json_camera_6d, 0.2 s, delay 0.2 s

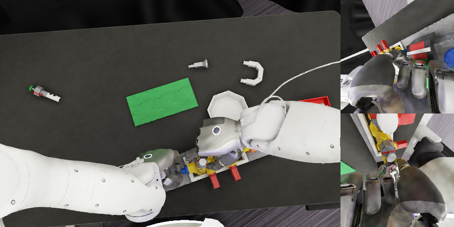R 83 125 837, -15 53 83, 90 42 -11, 25, tips -48 -82 198, -46 -115 197, -28 -76 99, -8 -78 92, 10 -84 81. L 28 156 870, 45 46 76, -30 -73 62, 0, tips -36 96 191, -36 101 191, -19 77 101, 2 79 94, 19 86 84. Camera 956, 0 -25 -97
{"right": {"position": [0.083, 0.125, 0.837], "rotation": [0.404, -0.737, 0.542, 0.903, 0.417, -0.107], "gripper": 0.025, "thumb": [-0.048, -0.082, 0.198], "index": [-0.046, -0.115, 0.197], "middle": [-0.028, -0.076, 0.099], "ring": [-0.008, -0.078, 0.092], "little": [0.010, -0.084, 0.081]}, "left": {"position": [0.028, 0.156, 0.870], "rotation": [-0.839, 0.510, 0.189, -0.301, -0.725, 0.619], "gripper": 0.000, "thumb": [-0.036, 0.096, 0.191], "index": [-0.036, 0.101, 0.191], "middle": [-0.019, 0.077, 0.101], "ring": [0.002, 0.079, 0.094], "little": [0.019, 0.086, 0.084]}}

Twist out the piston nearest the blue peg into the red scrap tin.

{"right": {"position": [0.084, 0.124, 0.831], "rotation": [0.408, -0.735, 0.541, 0.901, 0.421, -0.107], "gripper": 0.000, "thumb": [-0.048, -0.082, 0.198], "index": [-0.046, -0.115, 0.197], "middle": [-0.028, -0.076, 0.099], "ring": [-0.008, -0.078, 0.092], "little": [0.010, -0.084, 0.081]}, "left": {"position": [0.028, 0.156, 0.870], "rotation": [-0.839, 0.510, 0.189, -0.302, -0.726, 0.618], "gripper": 0.000, "thumb": [-0.036, 0.096, 0.191], "index": [-0.036, 0.101, 0.191], "middle": [-0.019, 0.077, 0.101], "ring": [0.002, 0.079, 0.094], "little": [0.019, 0.086, 0.084]}}
